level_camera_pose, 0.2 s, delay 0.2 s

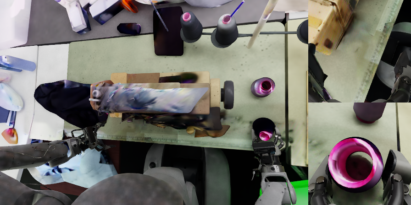R 191 904 -60, -10 28 95, 97 -19 16, 78. L -468 822 -95, 77 54 33, 39 0 -92, 108. Camera 947, -30 95 6, 95 30 0
R548726235490528595597481516078 L383705226577554533539500408108

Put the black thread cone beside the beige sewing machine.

R548725235490529595597481516048
